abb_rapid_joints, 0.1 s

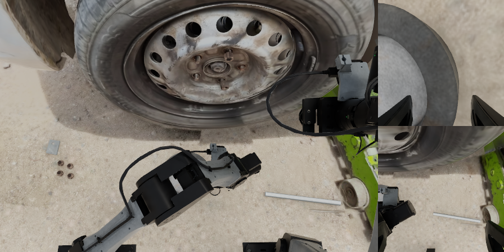R joints -13 76 98 -85 -6 -12, 270 -291 466, 46 0 -89, 1 -100 0, 98. L joints -60 144 89 -41 -22 -61, 254 -68 43, 27 26 -93, 3 -96 -26, 57. Camera 20 -16 981, 41 1 -91, -1 -100 -2
T_ROB_R: MoveAbsJ [-12.6,76.4,97.9,-85.0,-5.9,-11.9], vmax, fine, tool0;
T_ROB_R: g_MoveTo 98.2;
T_ROB_L: MoveAbsJ [-60.0,143.6,89.4,-41.5,-21.5,-60.9], vmax, fine, tool0;
T_ROB_L: g_MoveTo 57.0;

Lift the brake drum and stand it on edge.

T_ROB_L: MoveAbsJ [-59.3,145.0,88.6,-37.8,-21.6,-59.3], vmax, fine, tool0;
T_ROB_L: g_MoveTo 56.4;
